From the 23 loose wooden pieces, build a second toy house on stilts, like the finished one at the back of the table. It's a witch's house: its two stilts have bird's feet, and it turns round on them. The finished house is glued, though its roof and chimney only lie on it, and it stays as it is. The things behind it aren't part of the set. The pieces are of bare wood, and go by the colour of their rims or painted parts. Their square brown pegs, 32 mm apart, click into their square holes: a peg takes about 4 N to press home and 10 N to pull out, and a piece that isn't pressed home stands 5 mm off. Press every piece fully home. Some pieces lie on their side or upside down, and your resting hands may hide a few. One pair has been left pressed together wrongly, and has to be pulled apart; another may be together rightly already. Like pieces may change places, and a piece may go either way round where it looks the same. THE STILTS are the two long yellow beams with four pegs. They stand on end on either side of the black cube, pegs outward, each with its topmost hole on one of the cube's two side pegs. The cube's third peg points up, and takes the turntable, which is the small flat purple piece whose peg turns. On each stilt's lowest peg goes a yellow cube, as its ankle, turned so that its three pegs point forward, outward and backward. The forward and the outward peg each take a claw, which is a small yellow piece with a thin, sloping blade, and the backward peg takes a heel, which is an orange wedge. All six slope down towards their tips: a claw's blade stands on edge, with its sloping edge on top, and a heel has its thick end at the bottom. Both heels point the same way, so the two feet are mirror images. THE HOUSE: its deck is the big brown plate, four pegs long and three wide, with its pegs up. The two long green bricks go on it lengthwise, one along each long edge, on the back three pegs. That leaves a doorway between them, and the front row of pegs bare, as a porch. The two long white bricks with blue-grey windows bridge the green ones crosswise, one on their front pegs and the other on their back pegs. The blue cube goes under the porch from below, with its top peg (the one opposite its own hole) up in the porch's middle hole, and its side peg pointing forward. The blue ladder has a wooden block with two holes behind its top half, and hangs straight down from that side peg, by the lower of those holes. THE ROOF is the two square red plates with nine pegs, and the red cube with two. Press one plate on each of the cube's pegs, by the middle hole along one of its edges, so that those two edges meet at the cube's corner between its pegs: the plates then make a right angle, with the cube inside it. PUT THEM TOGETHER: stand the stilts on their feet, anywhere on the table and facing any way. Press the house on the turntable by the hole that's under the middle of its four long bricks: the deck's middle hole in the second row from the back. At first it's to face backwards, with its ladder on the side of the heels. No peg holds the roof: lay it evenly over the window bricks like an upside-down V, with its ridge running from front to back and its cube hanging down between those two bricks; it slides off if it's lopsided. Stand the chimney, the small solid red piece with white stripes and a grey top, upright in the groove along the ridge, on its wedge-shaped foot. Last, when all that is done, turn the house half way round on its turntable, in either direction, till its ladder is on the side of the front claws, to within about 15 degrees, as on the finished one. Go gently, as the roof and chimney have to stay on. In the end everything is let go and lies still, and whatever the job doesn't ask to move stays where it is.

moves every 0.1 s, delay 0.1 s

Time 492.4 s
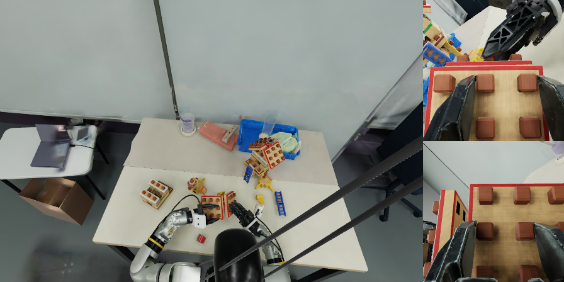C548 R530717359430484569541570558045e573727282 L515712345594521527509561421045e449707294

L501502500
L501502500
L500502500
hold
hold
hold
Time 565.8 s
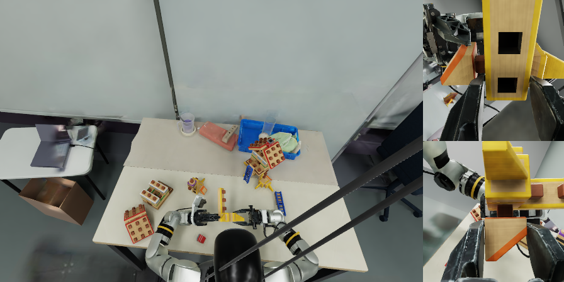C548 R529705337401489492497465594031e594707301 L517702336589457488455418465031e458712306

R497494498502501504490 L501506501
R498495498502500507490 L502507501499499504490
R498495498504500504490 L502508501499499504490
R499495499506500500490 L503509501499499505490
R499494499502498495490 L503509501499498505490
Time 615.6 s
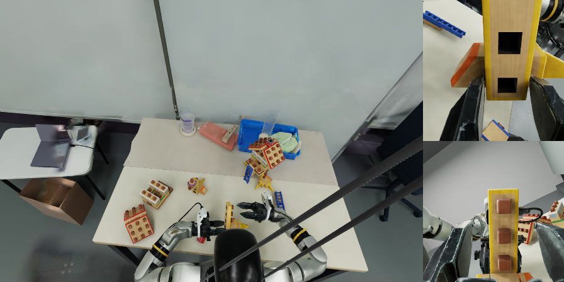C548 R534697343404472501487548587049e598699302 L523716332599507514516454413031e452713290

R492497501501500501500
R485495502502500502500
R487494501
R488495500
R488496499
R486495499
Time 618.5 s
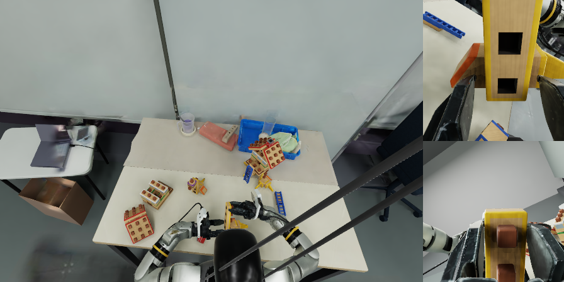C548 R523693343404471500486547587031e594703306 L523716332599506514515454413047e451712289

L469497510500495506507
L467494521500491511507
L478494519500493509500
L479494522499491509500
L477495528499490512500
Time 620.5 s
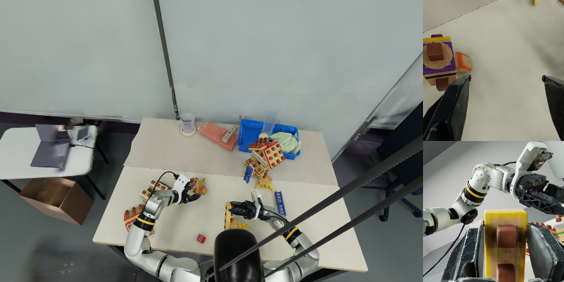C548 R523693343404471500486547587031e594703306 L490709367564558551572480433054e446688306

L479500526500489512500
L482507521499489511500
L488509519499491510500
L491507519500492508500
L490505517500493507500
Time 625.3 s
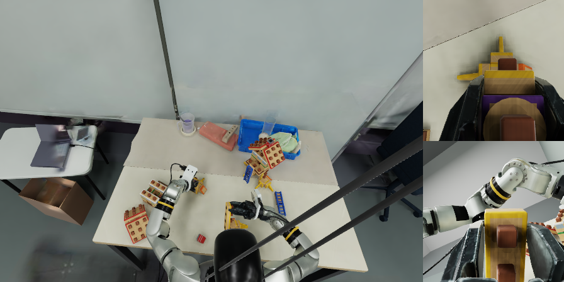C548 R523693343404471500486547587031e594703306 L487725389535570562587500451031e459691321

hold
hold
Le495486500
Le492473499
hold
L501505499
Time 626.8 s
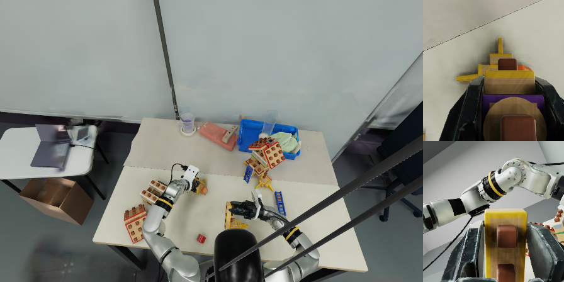C548 R523694343404472501488544589031e594703305 L489724388536571560586499449031e457686321

R507505502520508491490 L508471499513506487490
R507505503520509491490 L512469501517505481490
R507505503521509491490 L516469501516504479490
R507505503521509491490 L517468501515502477490
R508504503521509490490 L514468501514500476490
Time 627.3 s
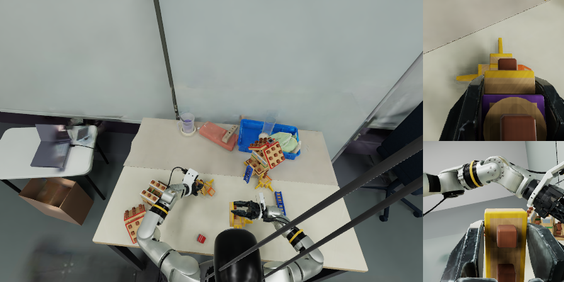C548 R526697344401484507504519598031e596701302 L495721384555556562580487441031e453689316

R508504503520509490490 L512469501512498475490
R507504503520508491490 L511470502510496475490
R507504503520508491490 L511470503509494475490
R508505503521509491490 L512473502507493475490
R508505503521509490490 L509474502505492476490
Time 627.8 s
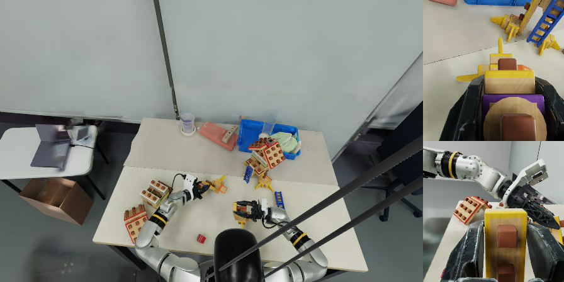C548 R530700346401495516516489598031e598700299 L503717381569529567572466440031e451697311

R507504503521508491490 L508474502504491476490
R507504503521508491490 L507476502502490476490
R508504503520509491490 L507477502501489476490
R508505504520509490490 L506479501499489477490
R508504504521509490490 L505481501498489478490
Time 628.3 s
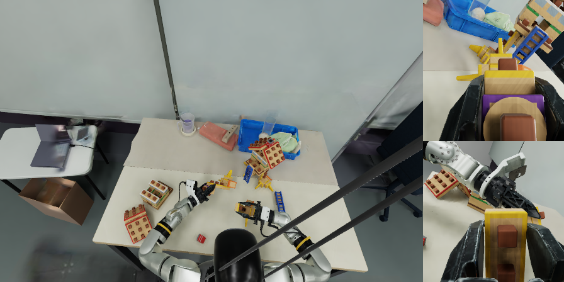C548 R533703347404503528524459588031e600700295 L509713379567505574563443447031e454707306

R507503504521508491490 L506482500496489478490
R507504504521508491490 L506483500495488479490
R507504505520509491490 L506486500494489479490e517520494
R508505506520509491490 L507488499493489479490e521521494
R507505507520509490490 L506489499492489481490
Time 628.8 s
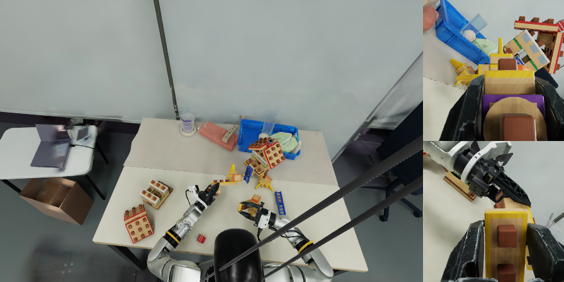C548 R536706349409506541526433569031e600701292 L513709378554491584547420462031e461716303

R505504506520508490490 L508487498493490483490
R504504508520509490490 L510490496492491482490
R500503508520509491490 L513492495491492482490
R497501509520509491490 L515495494489493482490
R496501509519509491490 L517494493489494483490
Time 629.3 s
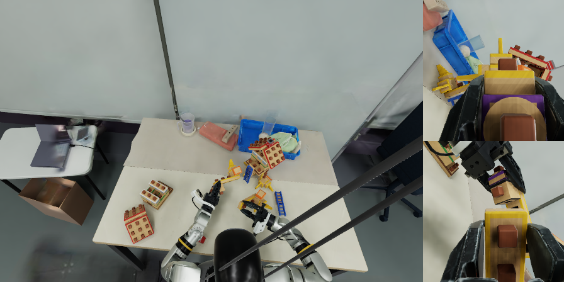C548 R538707353415504553523413543031e599704290 L515705377534489593526406479031e472724299

R495499509520509490490 L517495492489495484490
R495499508520510490490 L518496492490496485490e528505499
R495499508520510490490 L515497493494499491490
R495499508519510491490 L513497494497502497490
R494498508519509491490 L511497496500504501490
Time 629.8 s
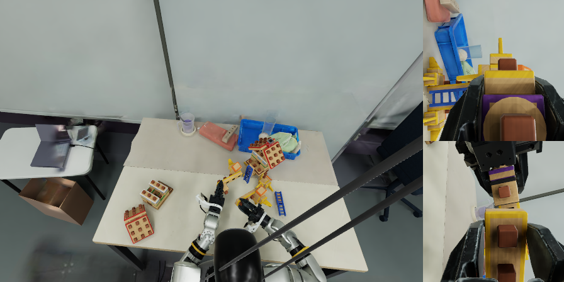C548 R535707357423499564513402514031e596709289 L517704376520495598506400494031e484727298

R494499507517508491490 L513497495500505501490
R495499505512505494490 L514497495500505500490
R495498505507502497490 L514497495500505500490
R495498505503500499490 L513498496500505500490
R495499506 L510499497500504500490
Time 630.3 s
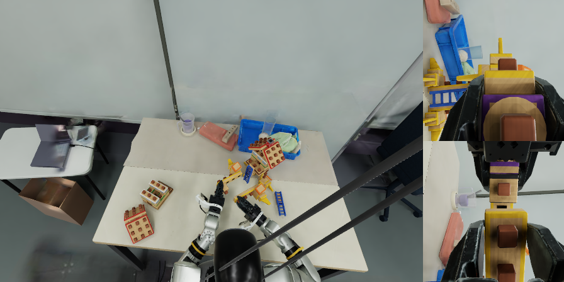C548 R533707360428493569504400495031e593712290 L518704376521495598507400494031e484727298

R496501506 L505500498
R497501504 L502499499
R498501502
hold
hold
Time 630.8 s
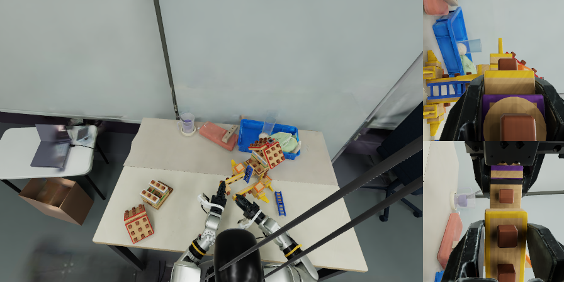C548 R532707361428494569504400495031e593713292 L520704375524495597507400494031e483727299

hold
hold
hold
hold
hold
R495498498500501501490
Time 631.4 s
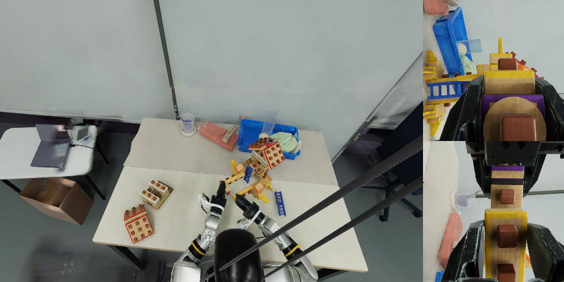C548 R532707362428493569504400495031e592713292 L520704375524495597507400494031e483727299

R491498497500502502490
R490498496
R492500497
R492501497499501500490
R492501497
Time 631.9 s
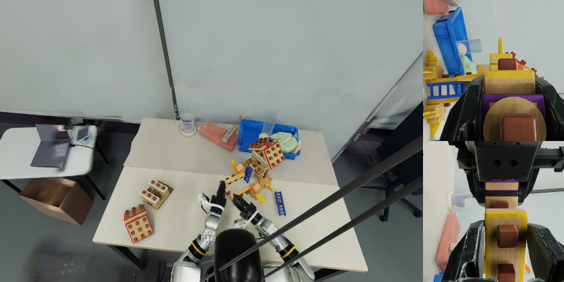C548 R529705361430491571506400494031e590715292 L520704375524495597507400494031e483727299

R491500498
R492500498
R494500499
R497501499
R498501499
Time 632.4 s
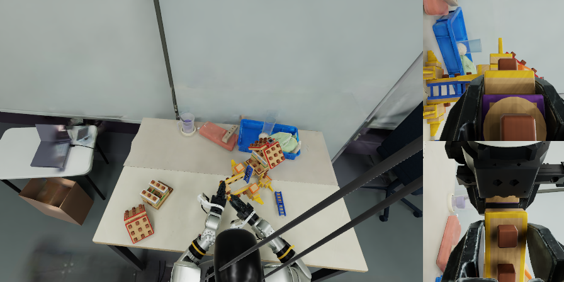C548 R526705360430492571507400495031e588717293 L520703375524495597507400494031e483727299

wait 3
R499500499
R498499499
R498499499
hold
R499500500
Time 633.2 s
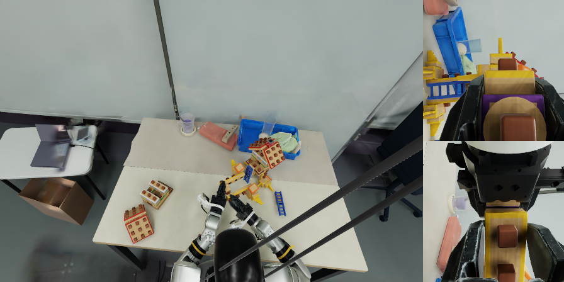C548 R525705360430492571506400495031e588717293 L520703375524495597507400494031e483727299

R499499501
R499499502
R499500502
R499501503
R499502504
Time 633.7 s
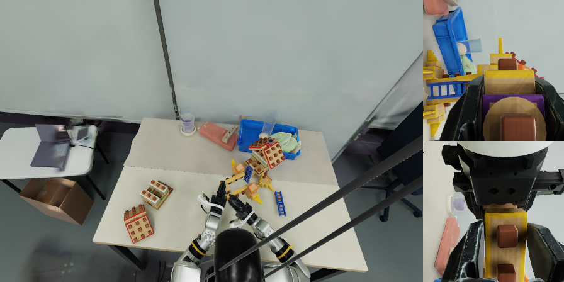C548 R525705360430491571507400494031e588717294 L520703375524495597507400494031e483727299

R499502504
R499502505
R500502504 L502500500
R501502503 L503500499
R500500500500500500490 L503500499
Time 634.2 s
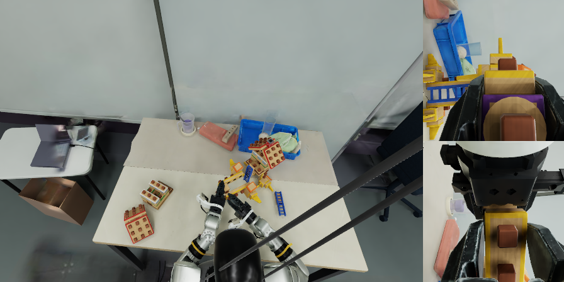C548 R524704361429491570507400494031e587717295 L519703375522495597506400494031e483727299

L503500499
L503500499
L503500499
R501500501499501499490 L505501499
R502500502 L507501498500502500490
R501500503 L507501498
R501499504 L506500497
R500499505 L506500497
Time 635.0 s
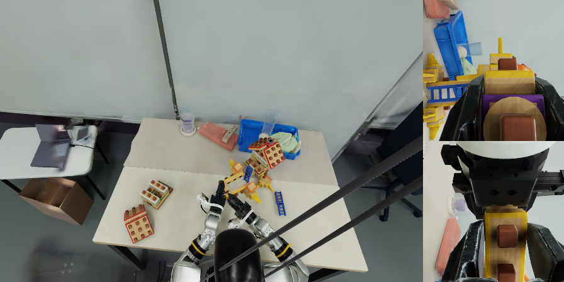C548 R524705361430492571506400495031e587717295 L519704376522495597506400494031e483727299

R500499505 L507500497
R501499506 L508500497500503501490
R501499506 L510500496500504501490
R502499506 L512501496500505501490
R502499506 L513501495500505501490
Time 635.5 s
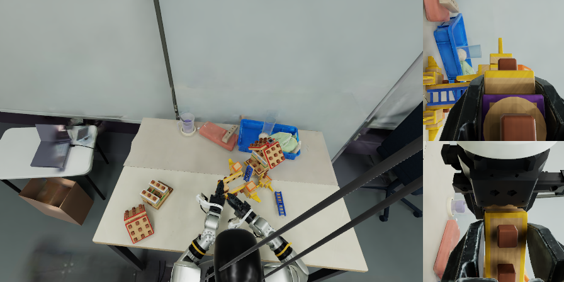C548 R523704361429492570505400495031e587717296 L518703376521495598505400494031e483727299

R503498506 L514501494500506501490
R503498507 L515500494500506501490
R503498507 L517500493500506501490
R503498507500503500490 L518500493500507501490
R500500500500500500490 L500500500500500500490
hold
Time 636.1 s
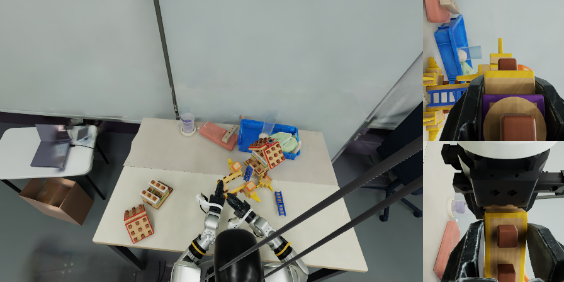C548 R523704362428493569505400495031e587717296 L517703376520496598505400494031e483727299

hold
hold
hold
R503500497 L500500500
R504501494499499500490 L498501500500499500490
R505500492 L496501501
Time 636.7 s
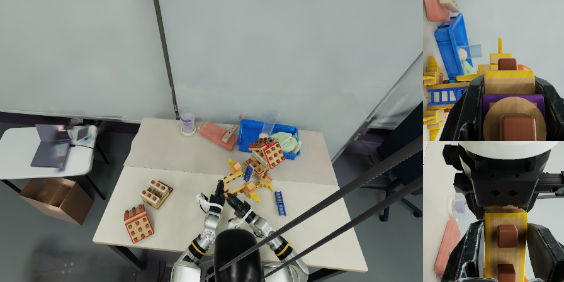C548 R523705361428493569505400495031e587717296 L518703376522496597507400494031e483727299

R505499494 L493501502499497499490
R503499496 L492501502499497499490
R502499499 L492501502499497499490
R502500500 L493501502500497499490
R504502501 L493501502500497499490
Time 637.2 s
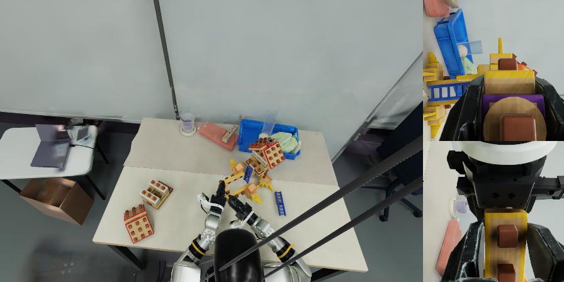C548 R524705359428494569504400495031e589716294 L519703375523496597507400494031e483727299

R504503503 L493501502500497499490
R504504506 L493501502499497499490
R502503506 L495502501
R500501505 L498501501
R499500503 L499501500
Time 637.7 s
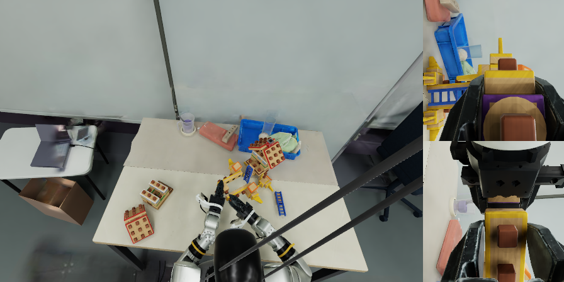C548 R525706361428493569505400495031e589716294 L518704376521496598506400494031e483727299

R499501502
hold
hold
hold
hold
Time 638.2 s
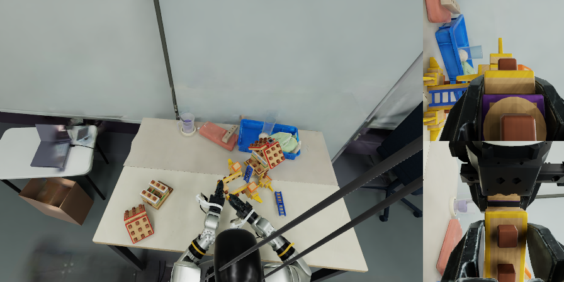C548 R525706361428494569505400496031e589716295 L517704376520496598506400495031e483727299

R499500500
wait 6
R499499499
hold
hold
hold
hold
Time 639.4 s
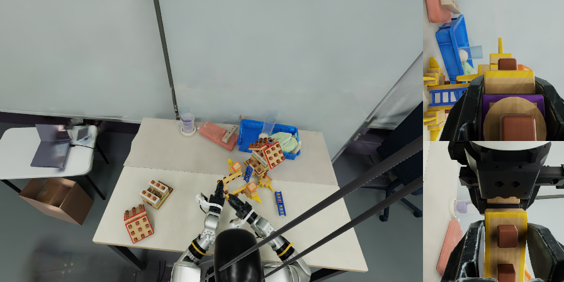C548 R524706361428493569505400496031e588716295 L517704376520496598506400495031e483727299

R501501500499499500490
R502501500
R501501501
R501501503
R501500503
R500501503
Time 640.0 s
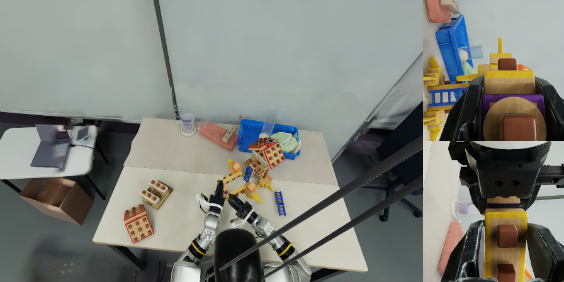C548 R524706361427494568505400497031e589716295 L517704376520496598506400495031e483727299

R500500503
R499501503
R499501503
R499501503
R499501504
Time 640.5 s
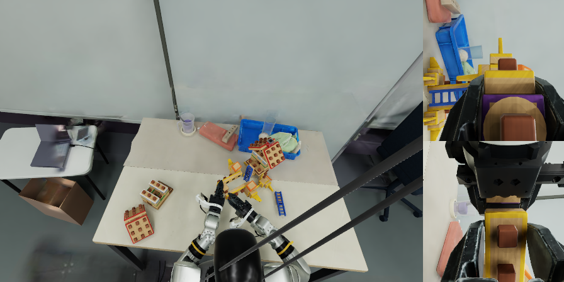C548 R524705362427494568505400496031e588716296 L517704376520496598506400495031e483727299

R499502504
R499502503
R500502502
R501501502 L503499499
R502501502 L502499500
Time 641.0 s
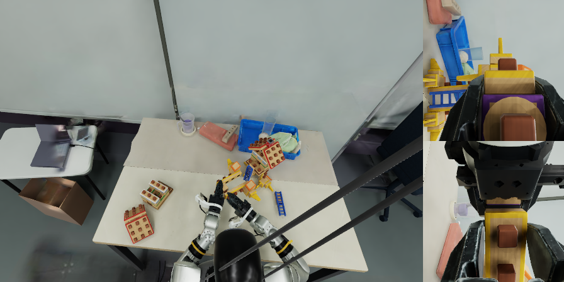C548 R523705363427494568505400497031e588716297 L517704376520496598506400495031e483727299

R501501502
hold
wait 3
L502499499501501500490
R500500501 L505499498501502500490
R500499502 L505499498
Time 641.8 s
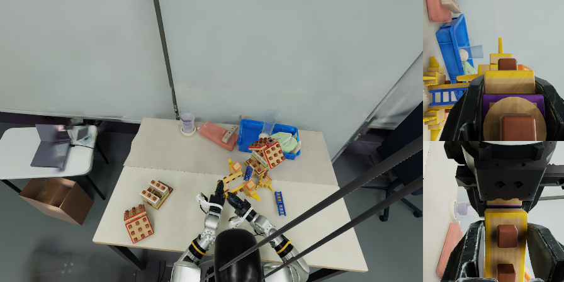C548 R523705363427494568505400496031e588716297 L518704376521496598506400495031e483727299

L504499499
R499500502 L504499499
R500500502 L505499498501502500490
R499499502 L505499498
R499499503 L505499498
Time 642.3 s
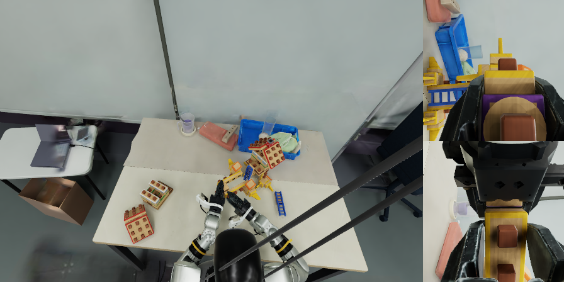C548 R523705364427494568505400496031e587716298 L518704376520496598506400494031e483727299

R499500503 L505500498
R498500504 L505500498
R499500504 L506500497500503501490
R500499504 L508500497500504501490
R501499503 L510499496500504501490
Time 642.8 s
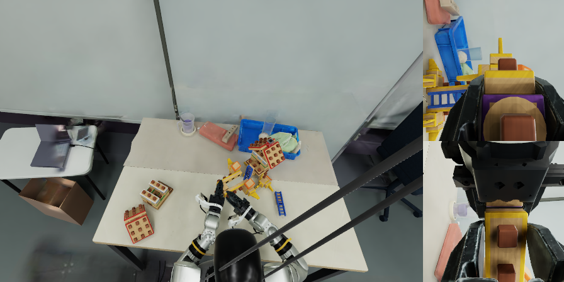C548 R522705364426494568505400496031e587716299 L517704376519495598506400494031e483727299

R501498503 L511499496500505500490
R501498504 L512499495501505500490
R501498504500501501490 L513498495501505500490
R501497505 L514498495501506500490
R501497505 L515499494500506501490
R502497505 L516499494500507501490
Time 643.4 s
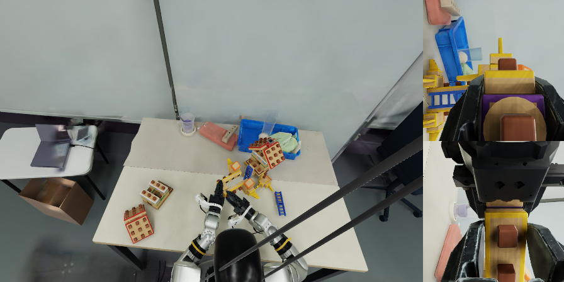C548 R522705364426494567505400496031e587716299 L517704376519496598506400494031e483727299

R500500500500500500490 L500500500500500500490
hold
hold
hold
hold
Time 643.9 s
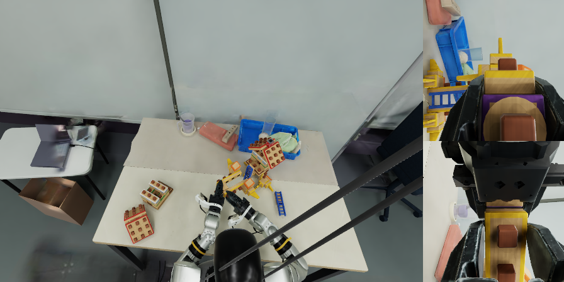C548 R522705364426494567505400497031e587715300 L517704376519496598506400495031e483727299

R500499500 L500501500500500501490
R499499499 L497501501500499501490
L496501502
R499500498 L495502502499498500490
R499500498 L496502502
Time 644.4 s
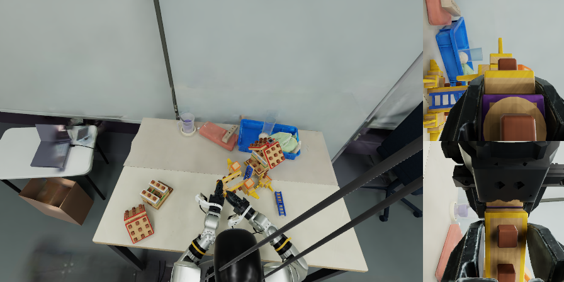C548 R522705364426494567505400497031e587715299 L517704376519496598506400495031e483727299

R499500498 L496502502
R499500498 L496502501
R499499498 L496502501
R499500498 L496502501
R499500498 L496502501
R499499498 L496501501
L497501501
L497501501
L497501501
L497501501
L497501501
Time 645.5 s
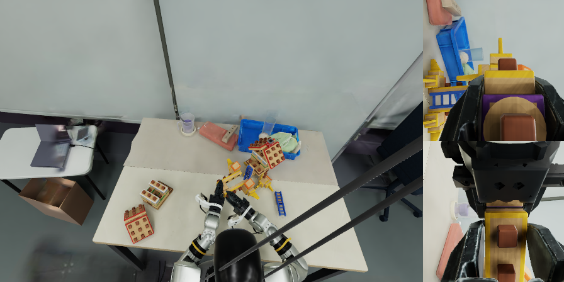C548 R522705364426495567505400497031e587716299 L516704377518496598506400495031e484727299

L503501500
R501499502 L503501499
R501499502 L503501499
L502501499
L502501500
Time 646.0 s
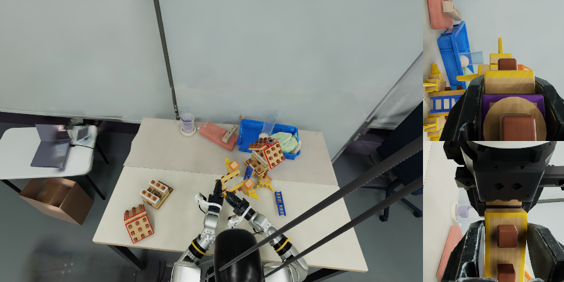C548 R522705364426495567505400497031e587716299 L515704377517496598506400495031e484727299

hold
hold
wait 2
R502498500 L504500498500502500490
R504497500501500501490 L508500497500503500490
R505496500 L510499496500504500490
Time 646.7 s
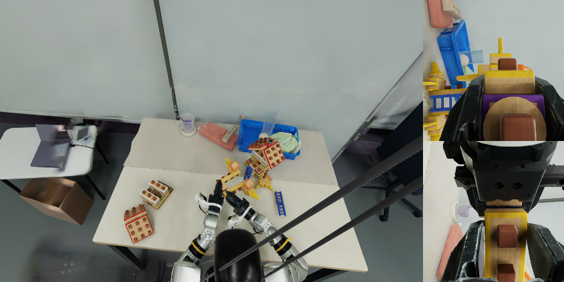C548 R522706364426495567504400497031e587716299 L516704377518496598506400495031e484727299

R503496502502500501490 L509499497500504500490
R502495504503501500490 L509499496500504500490
R501496504505501500490 L509500497500504501490
R501496503508501501490 L509500497500503501490
R501497503505498499490 L509501497500503501490
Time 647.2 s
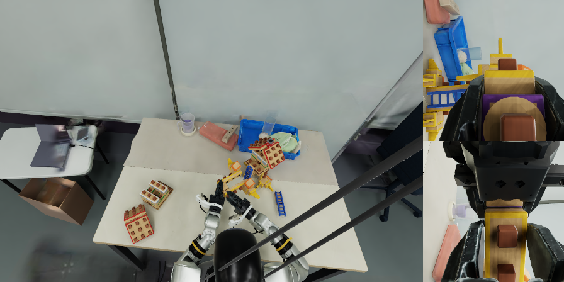C548 R522705364425493566504400494031e587715299 L517703376520495598505400494031e484727299

R502498503500496497490 L509502496499503501490
R502498503492499501490 L509503496499504501490
R502498503487504506490 L510504496499504502490
R502497503492508508490 L511502496500504502490
R502496502499509508490 L510500496500504501490
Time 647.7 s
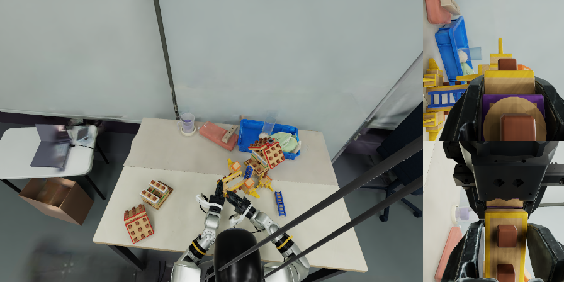C548 R522705364425496566504400499031e588714300 L517704376520496598505400495031e484727299

R502495502507504505490 L511500496500504501490
R502495503511499502490 L511499496501504501490
R501494503507496499490 L512499495501505500490
R501495503500496497490 L512500495500505501490
R501495503498500499490 L513501495499505501490
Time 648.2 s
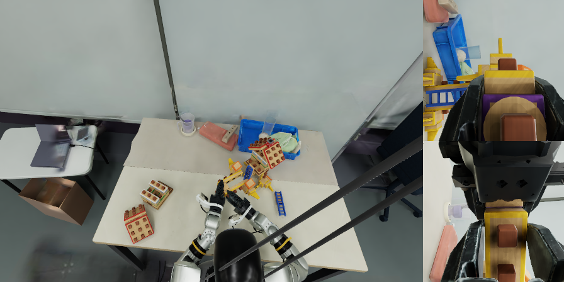C548 R523705365425491566506400493031e587715299 L518703376520495598505400493031e484727299

R501496503498502501490 L514502495499505501490
R502496502500503501490 L510501496500504501490
R502497500 L507501497500503501490
R502498500 L505501498500502501490
R501499499500501501490 L501501499499501501490
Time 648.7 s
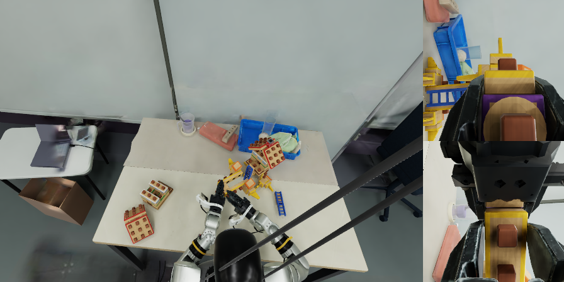C548 R523705365425493566505400495031e588714300 L518703376520495598505400494031e484727299

hold
R501499499 L498501500499500501490
R500500498 L496501501500499500490
R500500498499500500490 L495501501500498500490
L495501501
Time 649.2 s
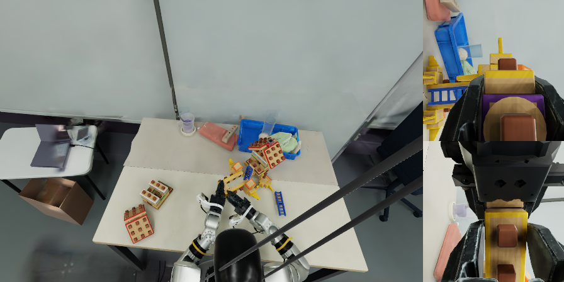C548 R523705364426493567505400496031e588715299 L518704376521496598506400494031e484727299

L495501501
L496501501
L496501501
L496501501
L496501501
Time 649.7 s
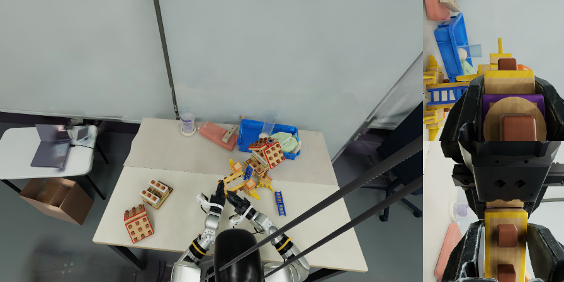C548 R523705364426494567504400496031e588715299 L518704376521496598506400494031e484727299

L496501501
L496501501
L497501501
R500499501500499500490 L496501501
R499499502500497500490 L495501502
R499499501 L494501502
